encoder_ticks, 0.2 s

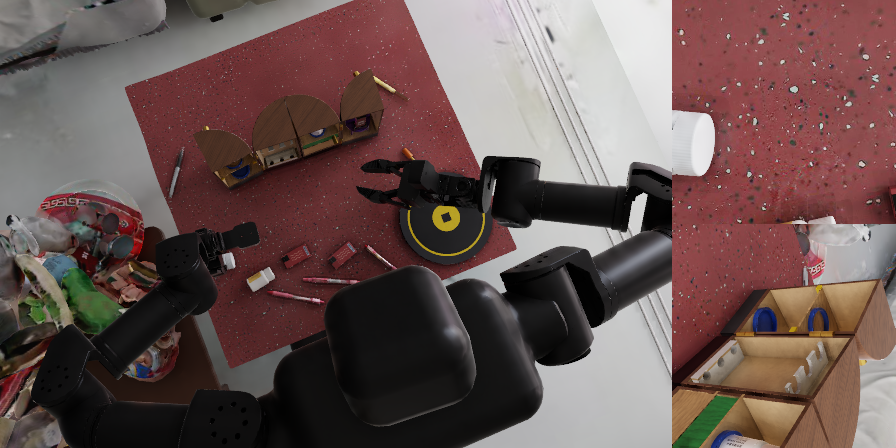R joints -11 -74 55 -127 -45 4 -1, 348 -112 200, 52 71 -47, 81 -59 0, 39. L joints -61 64 -96 -124 -4 56 -53, 334 266 86, 1 1 -100, -99 10 -1, 53. Camera 138 42 1349, 12 -5 -99, -38 -92 0
1926,1207,2669,598,1533,2097,2036,39,1350,2773,952,642,2001,2686,1443,53

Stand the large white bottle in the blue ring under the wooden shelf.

1926,1207,2669,598,1533,2097,2036,39,1321,2751,884,624,1912,2712,1396,54
